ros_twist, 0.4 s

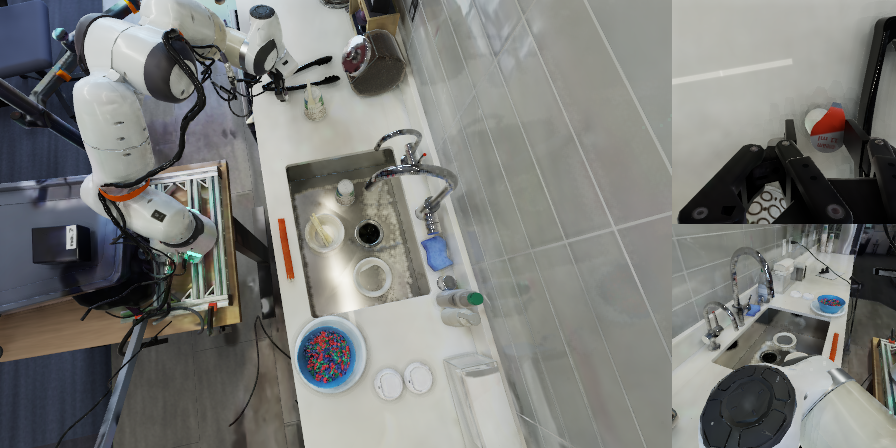R 355 497 214, -1 -2 -100, 13 99 -2, 44. Camera 433 -297 1244, 4 24 -97, 99 -16 0

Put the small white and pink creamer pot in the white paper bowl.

twist: {linear: {x: -0.001, y: 0.001, z: -0.001}, angular: {x: 0.00, y: 0.00, z: 0.00}}
gripper: {position: 0.044}
